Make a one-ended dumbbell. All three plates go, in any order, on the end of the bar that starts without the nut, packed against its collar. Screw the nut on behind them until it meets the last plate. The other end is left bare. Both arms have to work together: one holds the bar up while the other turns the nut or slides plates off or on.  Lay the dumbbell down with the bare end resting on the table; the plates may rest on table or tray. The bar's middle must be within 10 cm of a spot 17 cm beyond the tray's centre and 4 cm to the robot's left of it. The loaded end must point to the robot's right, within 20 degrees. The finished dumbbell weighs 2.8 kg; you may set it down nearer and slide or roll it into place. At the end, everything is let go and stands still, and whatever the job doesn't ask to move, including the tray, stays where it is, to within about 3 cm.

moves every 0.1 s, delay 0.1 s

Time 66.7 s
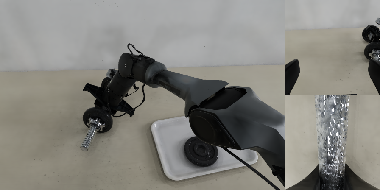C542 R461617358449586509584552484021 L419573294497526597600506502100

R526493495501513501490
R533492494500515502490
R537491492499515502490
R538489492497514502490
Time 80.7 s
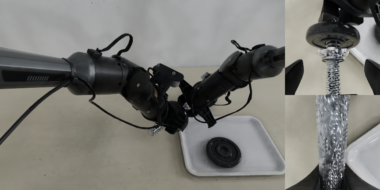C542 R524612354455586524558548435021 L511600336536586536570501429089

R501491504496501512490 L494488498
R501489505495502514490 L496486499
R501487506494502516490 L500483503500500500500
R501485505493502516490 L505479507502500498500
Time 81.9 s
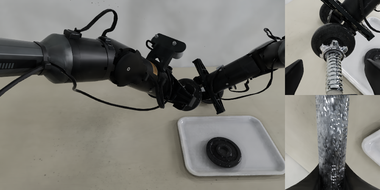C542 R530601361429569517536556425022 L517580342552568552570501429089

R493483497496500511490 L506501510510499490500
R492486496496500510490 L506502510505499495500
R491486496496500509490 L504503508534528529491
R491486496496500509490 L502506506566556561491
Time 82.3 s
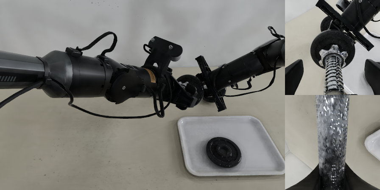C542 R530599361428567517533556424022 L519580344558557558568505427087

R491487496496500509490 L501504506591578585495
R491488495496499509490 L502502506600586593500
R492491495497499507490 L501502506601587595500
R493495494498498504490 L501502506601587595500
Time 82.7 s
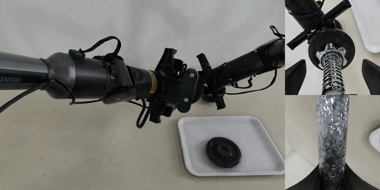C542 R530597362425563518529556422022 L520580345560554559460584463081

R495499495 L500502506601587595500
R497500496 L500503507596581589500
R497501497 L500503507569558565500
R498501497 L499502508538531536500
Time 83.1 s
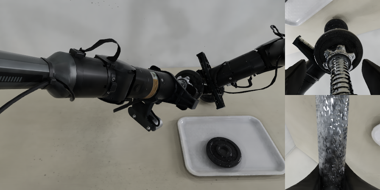C542 R529596361423562517528556422022 L521580344562555556441485579081

R499501498 L499502508515511515500
R499501498 L499502508505502506500
R499501498 L498502508503500503500
L498501508502499503500
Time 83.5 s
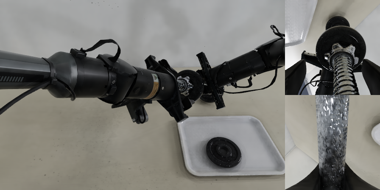C542 R529596361423561516528556422021 L522580344563555555463459583081

L498501508502499502500
L498501507
L497500506
L498500504
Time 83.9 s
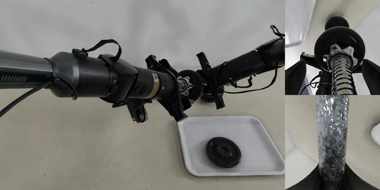C542 R529596361423561516528556422021 L522581345562555555463458583081

L498499503
L499499502
hold
hold
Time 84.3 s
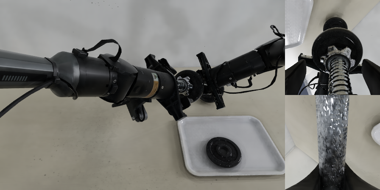C542 R529596361423561516528556422021 L521581345562555556463457582081

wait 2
L502500505500499500500
L504500509
L503500508464468465460
L501500504426437430460
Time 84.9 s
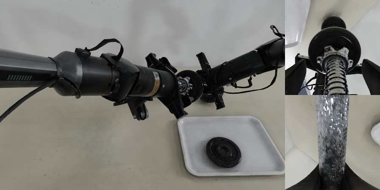C542 R529596361423561516528556422021 L522580347562554557459460582074

L500500500397413402472
L500500499387404392491
L499500499384402390500
L499499498384402389500
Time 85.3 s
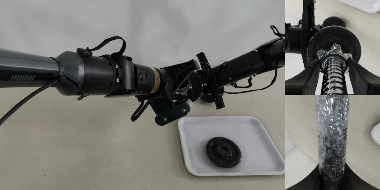C542 R529596361423562517528556422021 L521580349560553560438578493043

L499499499384401388500
L499498499384401388506
L499498500385400388500
L499497501385400389500
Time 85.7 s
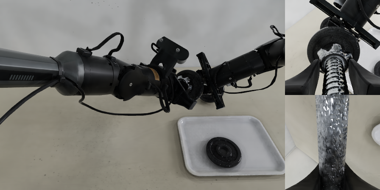C542 R529596361423562517528556422021 L521581347558557558575491434042

L498497501385400389500
L498498502385399390500
L497498502385399391500
L495499503398411404500
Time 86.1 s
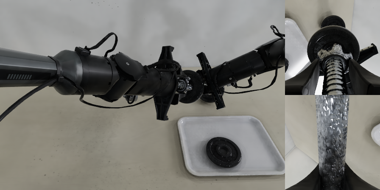C542 R529596361423562517528556422022 L522580347562555556490435575043

L495500503422431427500
L495500502451456455533
L495500502472474475533
L496500502524518523521
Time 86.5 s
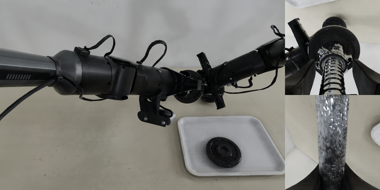C542 R529596361423561516528556422022 L521579348562553558422534552062

L497501501569555565500
R502501503 L498501501602583595500
R503501503 L498500501613594606500
R503501503 L499501501615597609500
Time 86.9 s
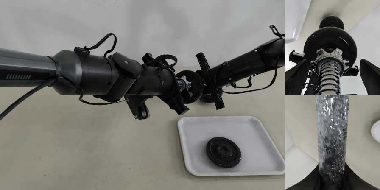C542 R528595360422561515529556422022 L521580348561555557474446580074

R503501503 L500501500615598610500
R503501503 L500501501616598610500
R502501503 L501500501616599609500
R502501502 L502499501615599609500
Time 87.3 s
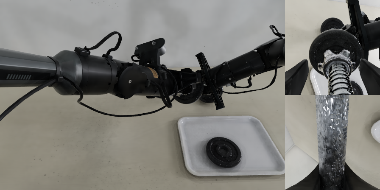C542 R528595360422561515529556422022 L520581348558557559580476445074

R502501502 L503498501614599609500
R502501502 L504498500614600609500
R501501502 L504498500613600609500
R501501502 L505498499612600609500
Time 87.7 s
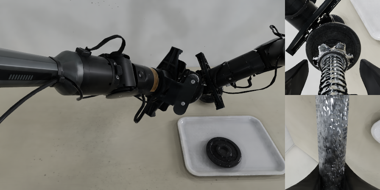C542 R528595360422561515529556422022 L520581349557554561431572501074

R501501502 L506499497599589596500
L506500496574568574500
L505501495504508505467
L504501495444456446467
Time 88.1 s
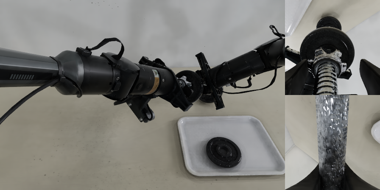C542 R528596360422561515529556422022 L521580349560554560448469580062

L504501494404421406480
L499499499389406393495
L499498498385403390495
L499498498385402389495
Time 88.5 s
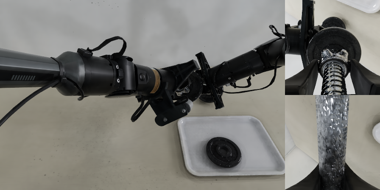C542 R528596361423561516528556422022 L521581349559554560438578492046

L499498498384401389505
L499498498385401388500
R500499498 L499497499385400388500
L498497499385400389500
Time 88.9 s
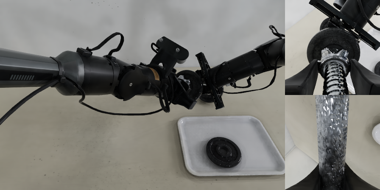C542 R528596361423562516528556422022 L521582347558557558580469449046

L498496500385400389500
L498497500385400390500
L497497500385400391500
L496497501399411404500
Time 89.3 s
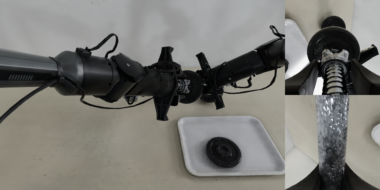C542 R529596361423562516528556422022 L522581347562556556490435575046

R498499499 L495497502422431427500
R498499499 L495498502452456455529
R498499499 L495498502472474474529
L496498502524518523519
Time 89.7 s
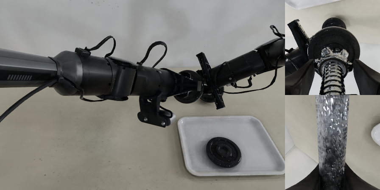C542 R529596361423562516528556422022 L521580348561554558422534552064

L497498501569555564500
L498498501601584595500
L498498501613594606500
L499499501615597608500
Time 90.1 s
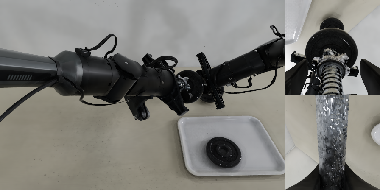C542 R529596361423562516528556422021 L521580348560556557494431573075

L500499500615598609500
L500499501616599609500
L500498501616599609500
L501498501615599609500
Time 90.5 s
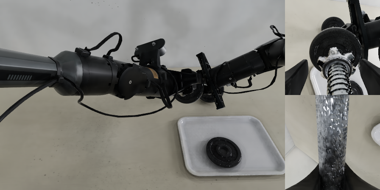C542 R529596361423562516528556422021 L520581348558557558580476445075

L502498501615599609500
L503498501614599609500
L504497500613600609500
L505498499612600609500
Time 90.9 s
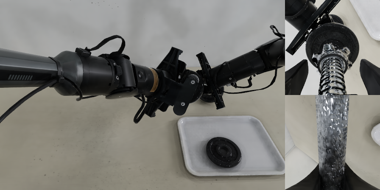C542 R529596361423562516528556422021 L520581349557555561444581480075

L505498498599589596500
L506500496574568573500
L505500495504508505466
L504501495444456446466
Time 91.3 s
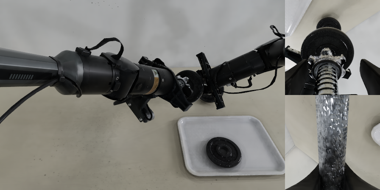C542 R529596361423562516528556422021 L521580349560554560446471579069

L504500494404421406479
L499499499389406393500
L499499499385402390500
L498499499384402389500
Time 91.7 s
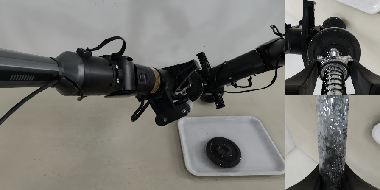C542 R529596361423561516527555421022 L521580348560553560438578493046

L497499499384401389506
L497499500384401389500
L497499500384401389500
L498499500384401389500
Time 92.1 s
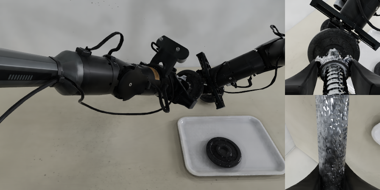C542 R529596361423562516528555422022 L521581348558556559575491434046

L498499500385400389500
L498499500385400390500
L496499501385400391500
L496498502398411404500
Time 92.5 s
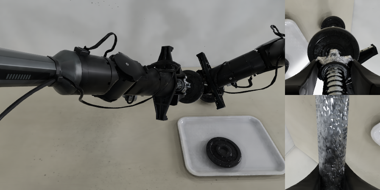C542 R529596361423562516528556422022 L522580347562555556491435575046

L496499502422431427500
L495499502451456455529
L495499502472473475529
L496499502487485488518
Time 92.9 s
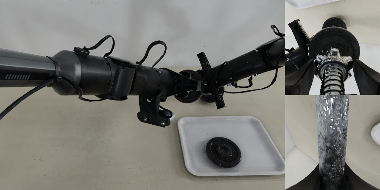C542 R529596361423561516528556422022 L521580348562553558422534552064

L496499501493492494500
L497499500497495497500
L497498500498496498500
L497498500498497499500
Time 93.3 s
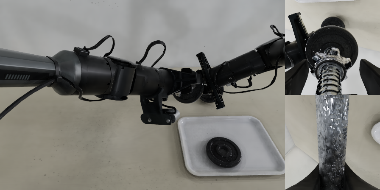C542 R529596361423561516528556422021 L521580348561553559421542544074

L497498500498497499500
L498499500499497499500
L498499500
hold
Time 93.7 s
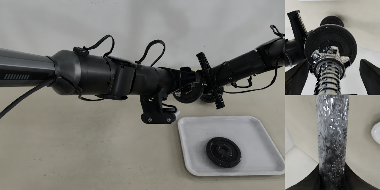C542 R529596361423561516528556422021 L520579349560553560420544541074

hold
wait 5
L500500497
L501500494500501500500
L501499495537533536500
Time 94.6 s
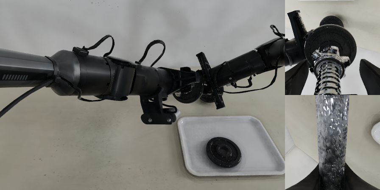C542 R528596361423561516528556422021 L520579348560554560420544541074

L501499497574565571500
L501500499604589599500
L501500499614598609500
L501501498616600612500
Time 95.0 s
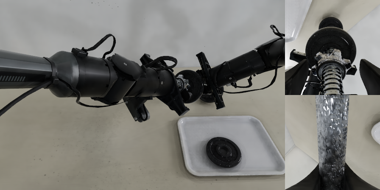C542 R528596361423561516528556422021 L520579347560554559471446579074

L500502498616600613500
L499502499617600612500
L498502500617600612500
L497501501618599612500
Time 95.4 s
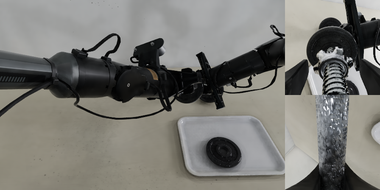C542 R528596361423561516528556422021 L521580346559555559580473446074

L497501502618599612500
L497500503618599611500
L497499503618599610500
L498499503617599610500
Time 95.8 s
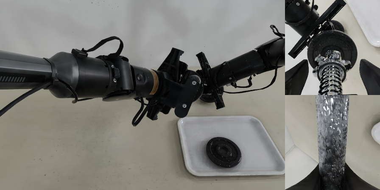C542 R528596361423561516528556422021 L521580346560554559447582479074

L498498503603586596500
L499497503580567575500
L499497503509507508467
L498497503448455451467
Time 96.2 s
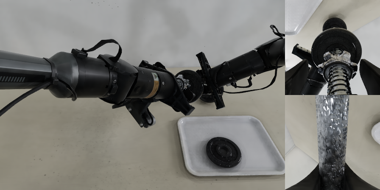C542 R528596361423561516528556422021 L521580345561554558446476580068

L498497503405420411480
L499498501391407397500
L498499501387404394500
L498499501386403393500
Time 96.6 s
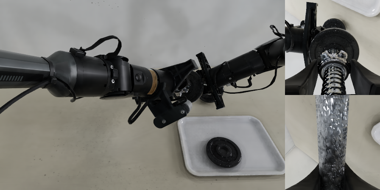C542 R528596361423562516528556422021 L520579346560553559440579490046

L497500501385403393506
L497501501384403392500
L497501500384403392500
L498502499384403392500
